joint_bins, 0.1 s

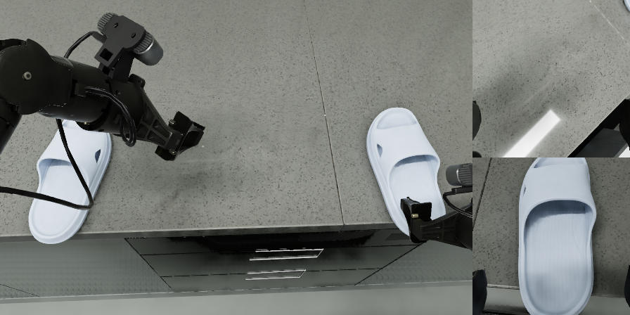R joints -19 37 -29 23 48 -30, 198 -282 91, 68 8 -73, 10 -99 -1, 99. L joints -21 77 -79 -22 66 18, 286 103 189, 35 -48 -80, -66 -74 15, 99. Camera 2 18 633, 45 -1 -89, -2 -100 0

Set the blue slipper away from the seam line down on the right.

129 128 129 128 127 128 255 128 128 128 128 128 128 255
